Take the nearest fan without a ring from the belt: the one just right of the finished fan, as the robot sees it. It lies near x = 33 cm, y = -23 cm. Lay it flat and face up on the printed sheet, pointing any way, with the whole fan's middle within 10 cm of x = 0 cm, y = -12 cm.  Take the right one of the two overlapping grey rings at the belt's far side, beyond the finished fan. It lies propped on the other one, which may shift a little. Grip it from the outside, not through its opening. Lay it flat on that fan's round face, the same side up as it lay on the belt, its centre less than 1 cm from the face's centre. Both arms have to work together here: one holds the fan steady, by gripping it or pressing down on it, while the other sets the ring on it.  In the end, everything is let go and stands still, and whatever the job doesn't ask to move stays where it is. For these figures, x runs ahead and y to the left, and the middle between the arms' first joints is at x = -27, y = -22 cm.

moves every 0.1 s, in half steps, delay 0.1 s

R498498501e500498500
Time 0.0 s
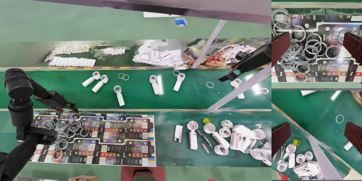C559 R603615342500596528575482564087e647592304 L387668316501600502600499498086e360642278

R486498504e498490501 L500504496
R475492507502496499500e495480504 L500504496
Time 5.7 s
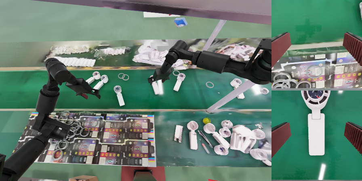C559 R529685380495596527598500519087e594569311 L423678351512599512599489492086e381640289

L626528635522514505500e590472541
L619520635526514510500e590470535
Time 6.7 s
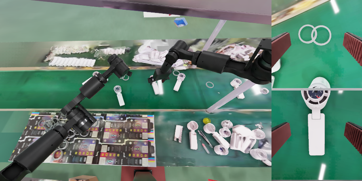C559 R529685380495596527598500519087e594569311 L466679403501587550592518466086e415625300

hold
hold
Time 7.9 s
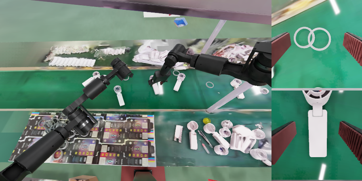C559 R528690379494596527598501519073e594572311 L467687405502586551592519465086e416627299

R501518497499500498495 L501528506
R500518496 L500528504
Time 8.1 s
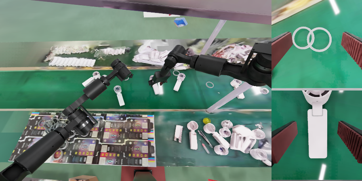C559 R528692379494596527598500519068e593573311 L467690406502586550592519465081e416627299

R499512498 L499520503e495496502
R501512497500498500494 L500520504e495494504
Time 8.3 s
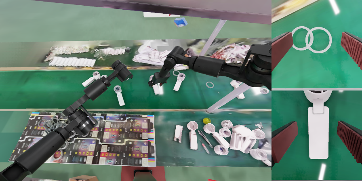C559 R528693378495596526598500519068e593574311 L467693406502586550592519465081e416627299

R501514497500498500494 L501524508
R501516497 L500528509
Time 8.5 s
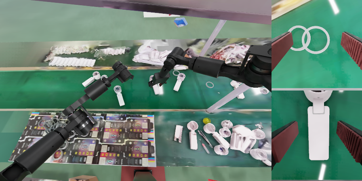C559 R528694378494596526598500520062e593575311 L467695407501586550592519465081e416627299

R501510497 L500516504
R501510497 L500512500
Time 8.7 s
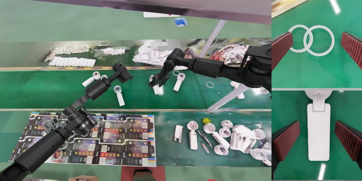C559 R528696378495596526598500520062e593575311 L466697408501586550592519465081e416627299

R500510500 L500516500
R500508500500500500462 L500512500500500500467
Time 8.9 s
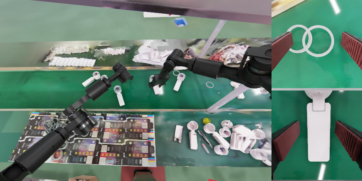C559 R528697378495596526598500520062e592576311 L467698408502586551592519465081e416627299

R500502500500500500462 L500504500500500500467
R501500502500500500473 L502500499500500500476
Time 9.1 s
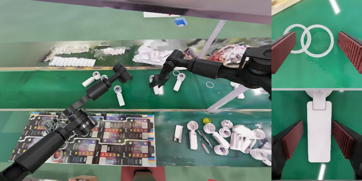C559 R528697378495596526598500520036e592576311 L467698408502586551592519465054e417627299

R501500502500500500489 L500500500500500500494
R500500500500500500489 L500500500500500500494
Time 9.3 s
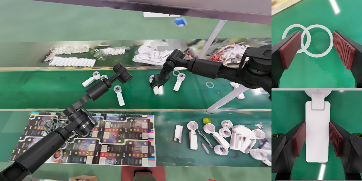C559 R528697378495596526598500520036e592576311 L467698408502586551592519465055e417627299

R502500499500500500489 L500500500500500500493
R503484501 L500486500
R501470502 L500470500
